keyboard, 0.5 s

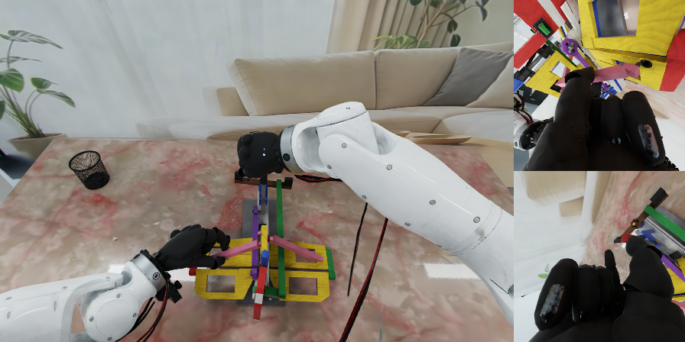R 19 433 435, 15 90 40, 94 -1 -34, 29, tips -2 -136 190, 8 -167 186, -26 -133 97, -14 -131 88, 7 -125 77. L -63 564 283, 85 52 -7, 6 3 100, 11, tips -34 140 189, -30 144 180, -41 124 94, -31 126 85, -12 122 85. Camera 689, 1 73 68, 100 -1 0

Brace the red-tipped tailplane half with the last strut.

R> z3 L> a4 f1 e1 j1 x11
